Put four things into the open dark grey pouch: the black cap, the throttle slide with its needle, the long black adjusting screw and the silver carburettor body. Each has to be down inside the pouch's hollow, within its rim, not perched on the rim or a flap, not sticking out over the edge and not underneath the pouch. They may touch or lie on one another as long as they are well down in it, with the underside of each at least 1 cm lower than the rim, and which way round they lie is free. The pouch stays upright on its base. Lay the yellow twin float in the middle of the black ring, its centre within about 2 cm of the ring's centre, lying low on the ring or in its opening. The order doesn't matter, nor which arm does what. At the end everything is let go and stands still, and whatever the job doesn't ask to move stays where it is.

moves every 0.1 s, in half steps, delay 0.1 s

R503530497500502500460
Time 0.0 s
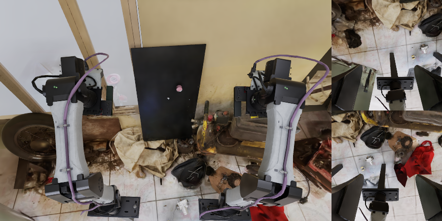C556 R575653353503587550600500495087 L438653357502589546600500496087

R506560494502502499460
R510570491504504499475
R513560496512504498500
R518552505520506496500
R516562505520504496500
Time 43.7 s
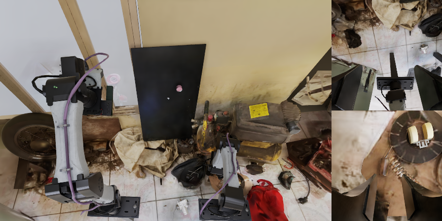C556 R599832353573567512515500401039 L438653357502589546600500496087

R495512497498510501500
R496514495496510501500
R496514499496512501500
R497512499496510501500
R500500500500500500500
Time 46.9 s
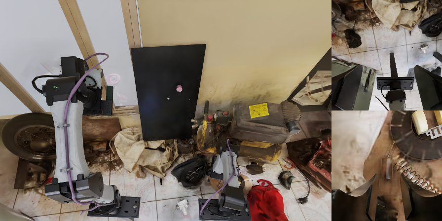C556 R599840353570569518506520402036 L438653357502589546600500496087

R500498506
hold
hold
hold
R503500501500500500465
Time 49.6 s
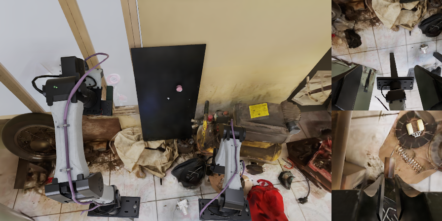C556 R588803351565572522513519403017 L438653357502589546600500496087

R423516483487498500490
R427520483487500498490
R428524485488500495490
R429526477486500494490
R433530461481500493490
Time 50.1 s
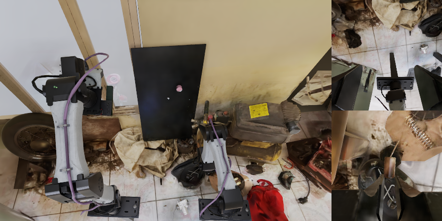C556 R569807354560576525520516403017 L438653357502589546600500496087

R440534450479500492490
R442536443476498491490
R442538445475498489490
R441538448474498492490
R454552450476500491490
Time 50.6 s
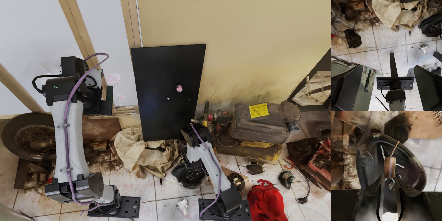C556 R554813354558578525527511404017 L438653357502589546600500496087

R471566448478502490490
R489574445478502490490
R505554444480502490490
R511544450482504491490
R514540460484504490490
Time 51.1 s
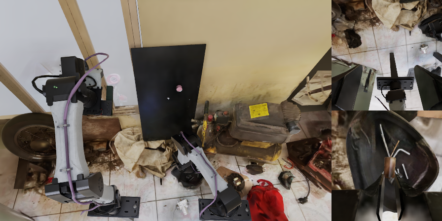C556 R545824353558579522529506404017 L438653357502589546600500496087

R510544467487502492490
R514540464487502492490
R516532459487502492490
R516526459489502491490
R515524462489502493490
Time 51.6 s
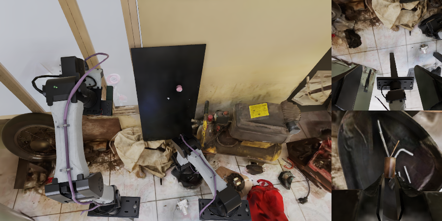C556 R544831353558579521528504404017 L438653357502589546600500496087

R514522464489502493490
R514522464489500493490
R514522464489500493490
R516518463489500491490
R516512463489500491490
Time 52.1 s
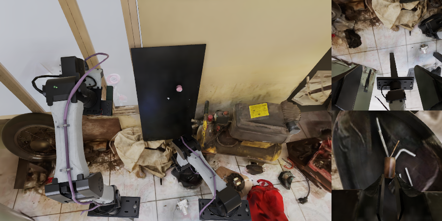C556 R544835353558579521528505404017 L438653357502589546600500496087

R514508464489500491490
R514504464489500491490
R514504464489500493490
R516504463489500493490
R514504466489502493490
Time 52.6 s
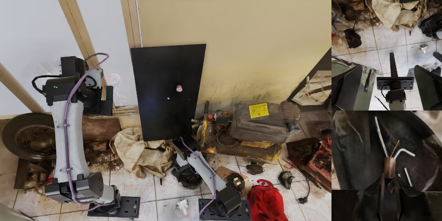C556 R544835352559578520528503404017 L438653357502589546600500496087

R514504472492502494490
R509502482494502496490
R503500497
R497498505
R496498508
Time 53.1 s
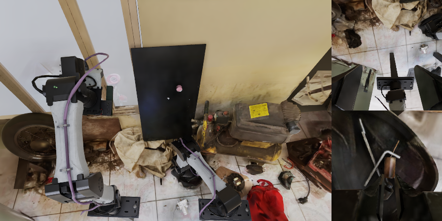C556 R546836348561577516527498404017 L438653357502589546600500496087

R497498505
R499498504
R497498505
R499498504
R499498504
R499498504
R499498504
R499498504
R499498504
R499498504
R499498504
R499498504
hold
R499500504503498501514
R499500504503500501512
R499500504502500499510
R496500508
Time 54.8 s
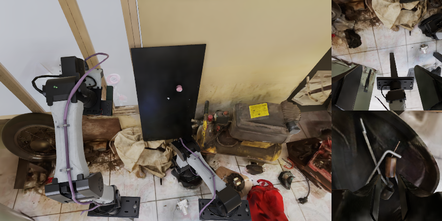C556 R546836348561578516527498404028 L438653357502589546600500496087

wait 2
R491486518
R484474528
R484448528
R484420528
R485388526
R491372511500498500500
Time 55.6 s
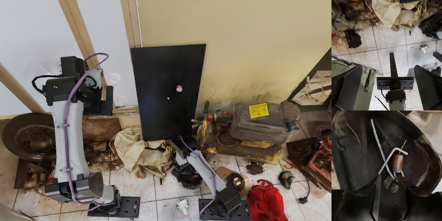C556 R544827352560578517527500404028 L438653357502589546600500496087

R477382501499484498500
R459396496499472498500
R437442495500458500500
R427476494502452499500
R427502496502450499500
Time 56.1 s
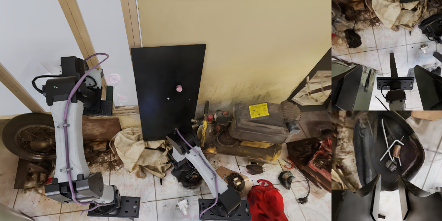C556 R536810350557578526543499410028 L438653357502589546600500496087

R427508494502448499500
R432512492502448499500
R435518487501448497500
R440522484501448497500
R443526479501446496500
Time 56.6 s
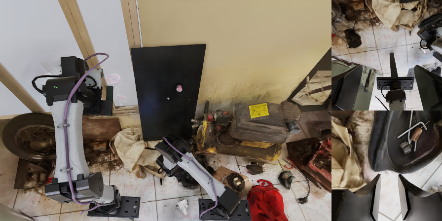C556 R522811349546578543567501426028 L438653357502589546600500496087

R446530475500446494500
R445528478501446496500
R439528482501446496500
R431526489502446499500
R425526490502446499500
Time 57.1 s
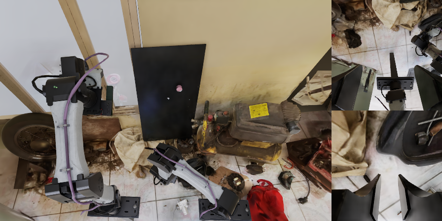C556 R510814344531577555588499452028 L438653357502589546600500496087

R423526489503444501500
R422532485503444501500
R423538483501444502500
R441532487499458503500
R457540491497472505500
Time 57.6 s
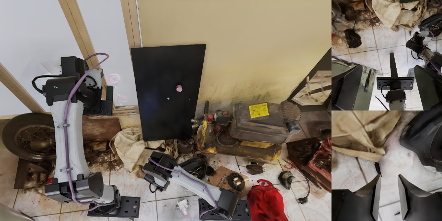C556 R498818341514576564598497483028 L438653357502589546600500496087

R472546497497482505500
R479554494496488506500
R484550490495490504500
R486542490495490504500
R484536490496490506500
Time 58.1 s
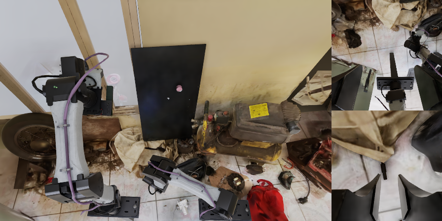C556 R494825342509575565599497490028 L438653357502589546600500496087

R487532487495492504500
R489532487495492504500
R487532487495492504500
R489534487495492504500
R493528485495492504500
